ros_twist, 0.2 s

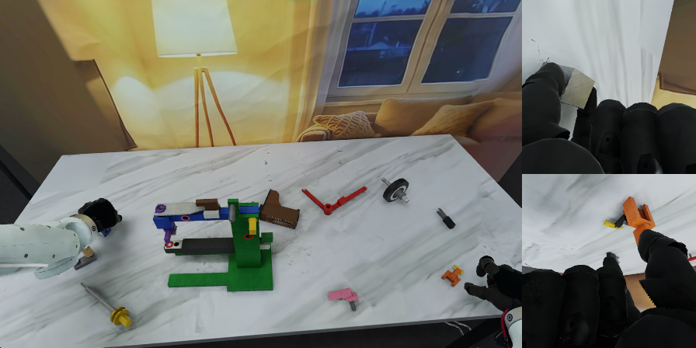R 351 -495 74, 65 33 -69, -60 78 -19, 31, tips 12 -124 204, 25 -151 201, -1 -111 118, 8 -116 107, 22 -114 97. L 577 461 39, 19 47 -86, 95 -29 5, 27, tips -13 138 198, -4 163 190, -10 125 107, -2 127 93, 8 125 80. Camera 77 -4 704, 72 -1 -70, -4 -100 -2

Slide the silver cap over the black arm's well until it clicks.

right_twist: {linear: {x: 0.000, y: 0.000, z: 0.000}, angular: {x: 0.00, y: 0.00, z: 0.00}}
right_gripper: {position: 0.033}
right_thumb: {thumb_x: 0.000, thumb_y: 0.000, thumb_z: 0.000}
right_index: {index_x: 0.000, index_y: 0.000, index_z: 0.000}
right_middle: {middle_x: 0.000, middle_y: 0.000, middle_z: 0.000}
right_ring: {ring_x: 0.000, ring_y: 0.000, ring_z: 0.000}
right_little: {little_x: 0.000, little_y: 0.000, little_z: 0.000}
left_twist: {linear: {x: -0.002, y: 0.000, z: 0.000}, angular: {x: 0.03, y: -0.03, z: 0.00}}
left_gripper: {position: 0.000}
left_thumb: {thumb_x: 0.000, thumb_y: 0.000, thumb_z: 0.000}
left_index: {index_x: 0.003, index_y: -0.005, index_z: -0.003}
left_middle: {middle_x: 0.000, middle_y: 0.000, middle_z: 0.000}
left_ring: {ring_x: 0.000, ring_y: 0.000, ring_z: 0.000}
left_little: {little_x: 0.000, little_y: 0.000, little_z: 0.000}
